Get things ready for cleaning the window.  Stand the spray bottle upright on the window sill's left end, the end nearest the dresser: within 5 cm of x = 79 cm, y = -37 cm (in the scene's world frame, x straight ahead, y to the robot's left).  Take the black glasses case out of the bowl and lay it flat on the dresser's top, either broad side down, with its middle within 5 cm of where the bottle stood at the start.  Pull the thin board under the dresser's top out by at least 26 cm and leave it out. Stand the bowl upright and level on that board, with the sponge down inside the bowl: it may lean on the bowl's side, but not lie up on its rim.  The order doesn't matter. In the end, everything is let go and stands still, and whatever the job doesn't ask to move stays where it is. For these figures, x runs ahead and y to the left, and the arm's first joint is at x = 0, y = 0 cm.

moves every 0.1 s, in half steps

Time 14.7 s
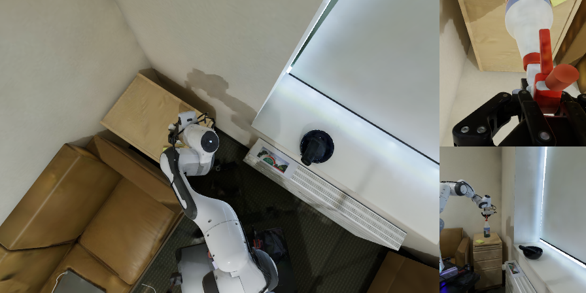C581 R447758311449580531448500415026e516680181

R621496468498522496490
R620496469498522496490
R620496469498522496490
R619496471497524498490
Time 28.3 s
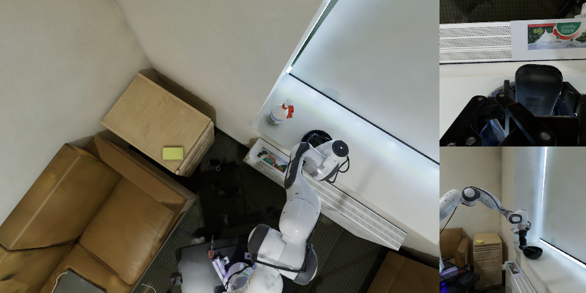C581 R617810283500600498420501560067e550697196

R506510512506494499492
R505510509504494501460
R506508505503496500460
R503504502502498501460
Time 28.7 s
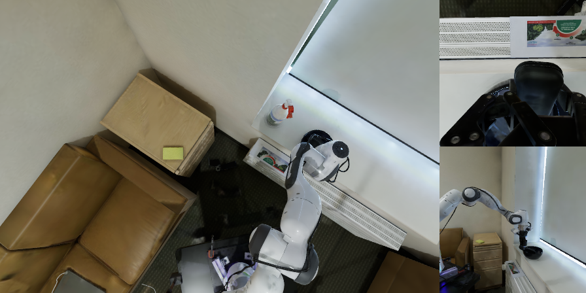C581 R618811284500600500419500558054e551698196

R502502501500498500460
R500502503500500500460
R500502503500500500460
R498484499
R495464496
R493432492
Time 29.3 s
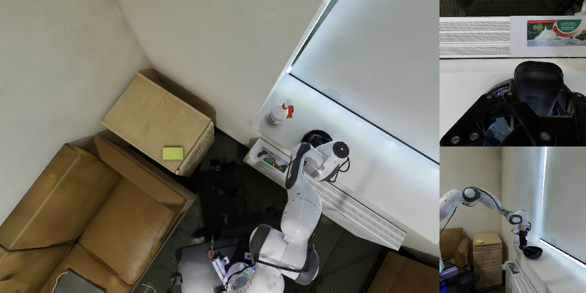C581 R618810284500600500419500558054e551697195

R490400487
R486392482
R485394473
R488424470494500498490
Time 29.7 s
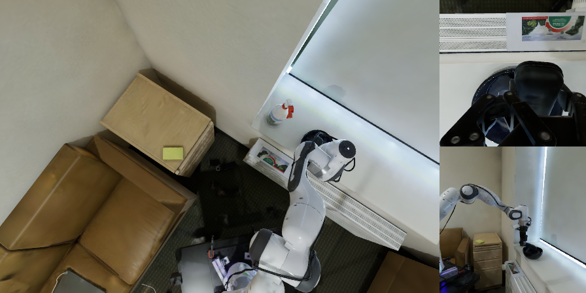C581 R618799286499600503419497558054e551693192

R490454467492500497490
R490476467491500498490
R492486468490500497490
R495486471490500497490
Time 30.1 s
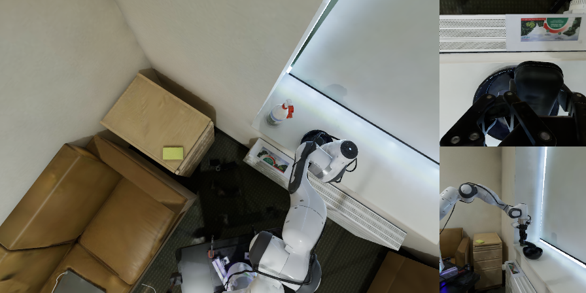C581 R617796285499600503418497558054e550691191

R495482474492500497490
R494482478494502498490
R495482484
R496488489
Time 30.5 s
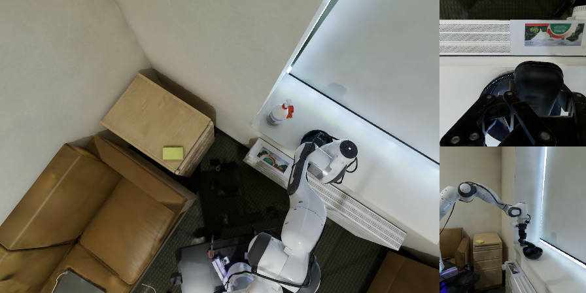C581 R617795282500600500418500557054e549690190

R498496496
hold
R502506501
R502504504
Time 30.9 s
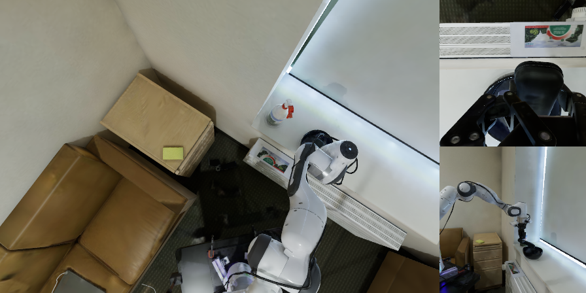C581 R616794281499600500419500558054e548688189

R502502504
R504502505
R504502505
R504502505
R504502505
R504502505
R478502508503494500490
R454502510506490499490
R427502512508486499490
R405502508510482497490
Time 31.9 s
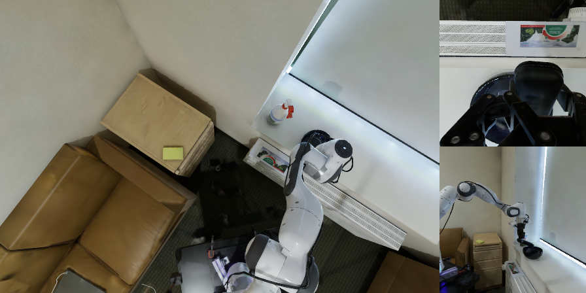C581 R613795283500600501417500556054e547688189

R395498502510480500490
R391494497512478501490
R392492492512478501490
R397492489512478501490
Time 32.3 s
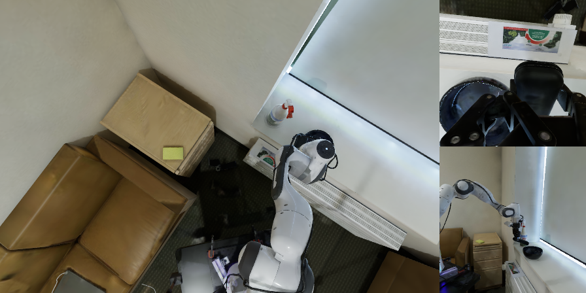C581 R596796286501600506412498548054e541683186

R397496489512478501490
R397498489510478500490
R397500489510478500490
R399502490510478500490
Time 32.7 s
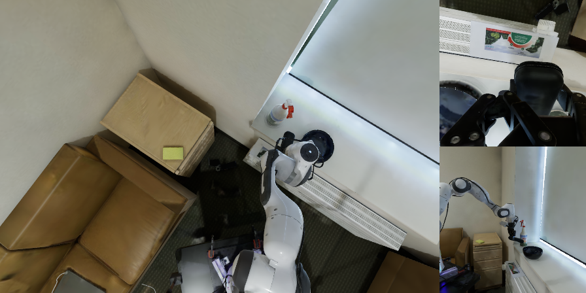C581 R580796287500600510409496540054e537680182

R401502491510480500490
R402502492510480500490
R402502492510480500490
R404504494510482500490
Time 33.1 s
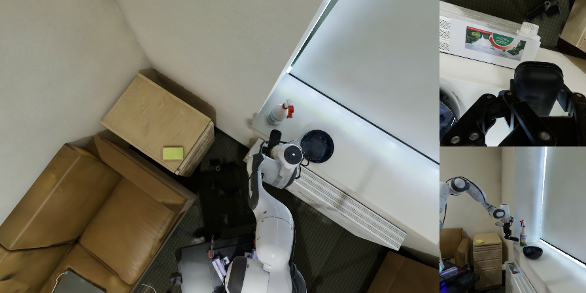C581 R565798289499599514405495532054e533677180

R404506494510482500490
R405506495508482499490
R405508495508484499490
R407508496508484499490
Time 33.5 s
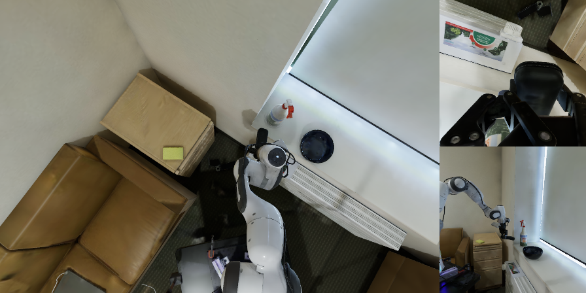C581 R550800290498599517403494524054e529677179

R407508496510486500490
R408508497510488500490
R408506497508488499490
R408506497508488499490
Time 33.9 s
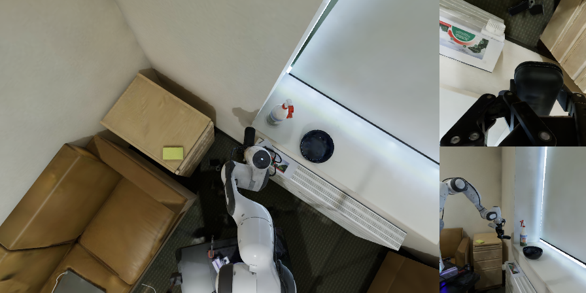C581 R536802291497598521402494516054e526677179

R409508500508488499490
R409510500508488499490
R410512501508488499490
R411516504508488499490
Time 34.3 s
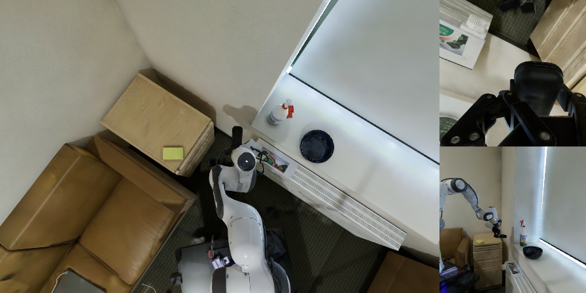C581 R520803292495597524401493509054e522677179

R413518508508488499490
R413522508508488499490
R413522511508488499490
R412522513508490499490
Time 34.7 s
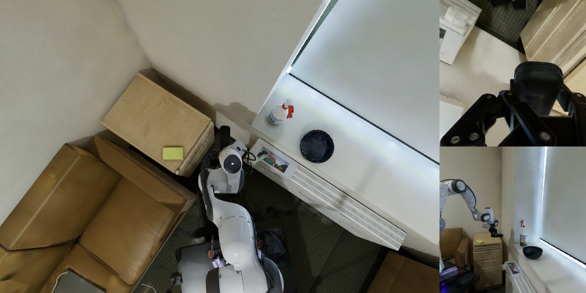C581 R508805292494596526400493502054e518678179

R412522515508490499490
R410520519508488499490
R410520521508488499490
R410520524508488499490
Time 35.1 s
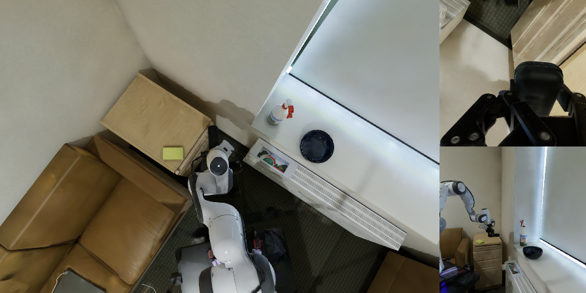C581 R492808293492595529400493495054e513680181

R409522526508488499490
R409522526508488499490
R408522527508488499490
R408522527508488499490
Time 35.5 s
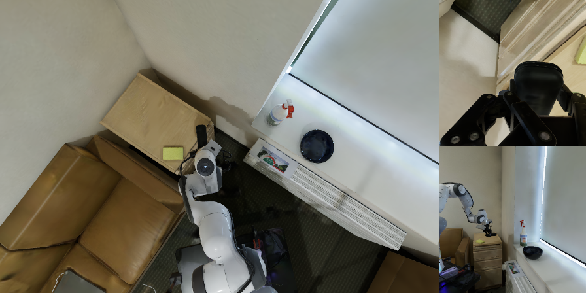C581 R479810294491595531401494489054e508683182

R408522527510490500490
R408522527510490500490
R406522526510488500490
R408522527508488499490
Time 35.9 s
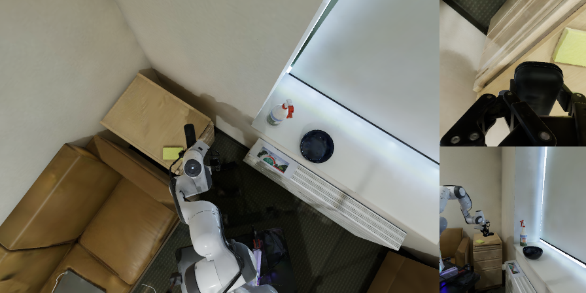C581 R463813295488593534402495481054e501688184

R407522529508488499490
R405522530510488500490
R405524530510488500490
R405524530510488500490
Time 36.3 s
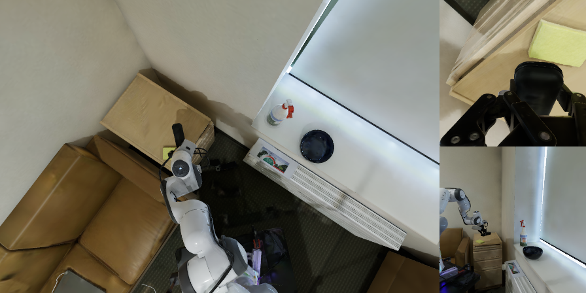C581 R448815297486592536404495474054e496693186

R405524530510488500490
R406522533511488499490
R406522533511488499490
R406524533511488499490
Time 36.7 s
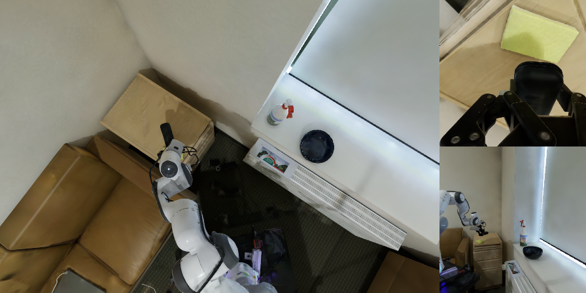C581 R435817298484591538405496468054e490698187

R406524533511488499490
R406526533508490499490
R406526533508490499490
R406526533510490497490
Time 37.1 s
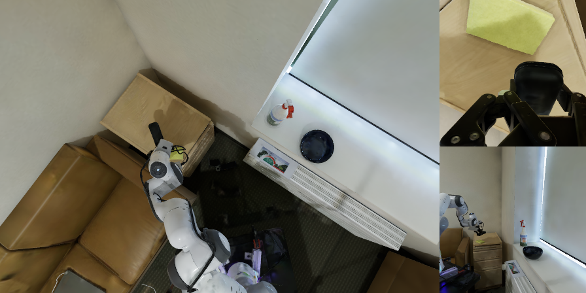C581 R419820300480589541408497461054e484707188

R417546532508490496490
R428562530507492498490
R442572529505492496490
R461562528504496498490
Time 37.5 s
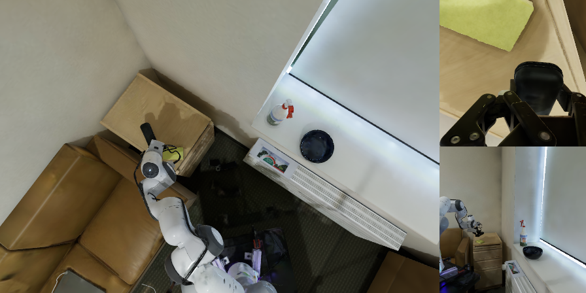C581 R409825300479588542410499457054e480716189

R478558526
R489550524
R494544521
R498538519
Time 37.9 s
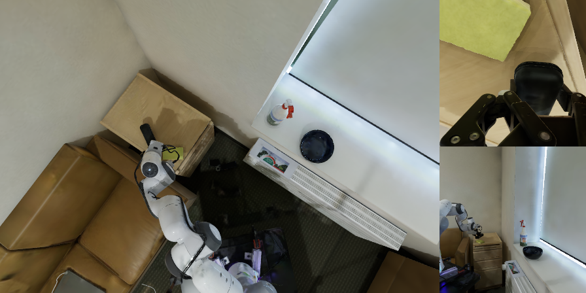C581 R406833302479588542410499456054e478724191

R499528517
R502524517
R502522517
R502522517
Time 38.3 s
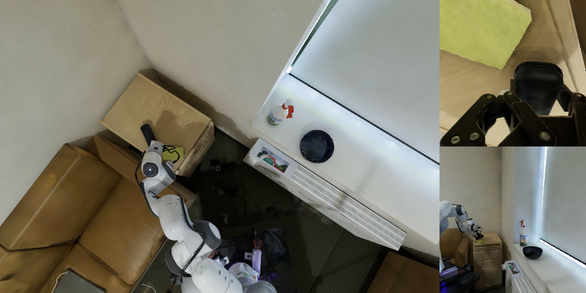C581 R406837302479588542410499456054e478728191

R502520517
R503520515
R503520515
R503516515503500500515
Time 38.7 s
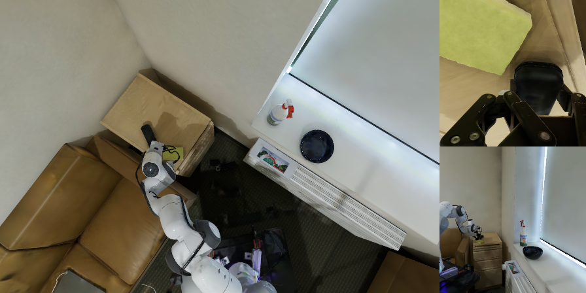C581 R406840302479589542410500456054e477730191

R502510517503500500515
R502506517504500501515
R503506515503500500508
R505508514
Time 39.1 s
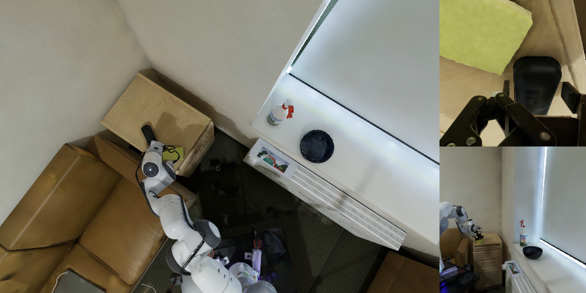C581 R405840302479588542410500456069e477731192

R506510512
R504510511
R504508508
R501504506
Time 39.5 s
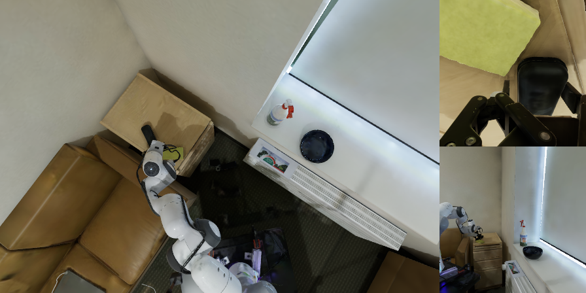C581 R406841303479588543410500456069e477732192

hold
hold
R498496499
hold
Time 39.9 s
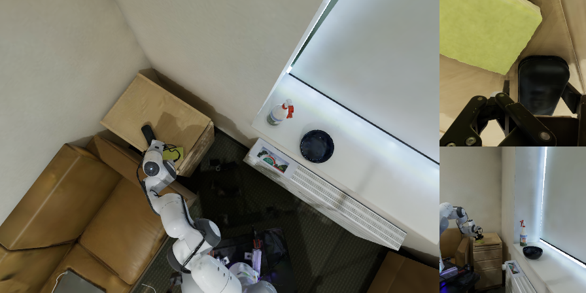C581 R406841304479588543410500456069e478733192

hold
R502500497
R502500497
R502500497
R502500497
R505476494
R506452492
R516422479497498498500
R529400466494494495500
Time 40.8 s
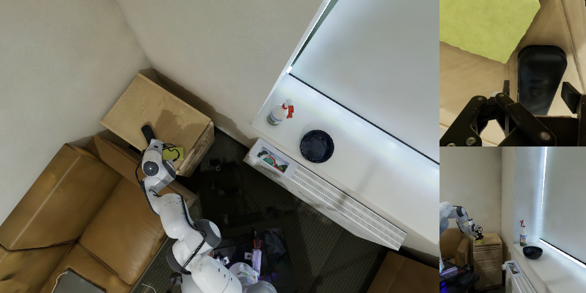C581 R406836305479587544410500456069e478729192

R550414442486484489500
R567438420478474483500
R578470403473468479500
R584488395472464478500
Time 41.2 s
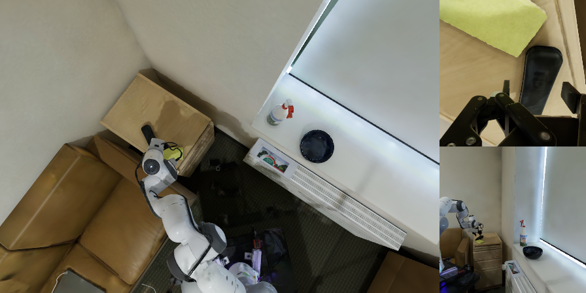C581 R413828299481591536414503448069e483716191

R582498391471462475494
R577500390471460475494
R575498394472460478495
R574496395473460479500
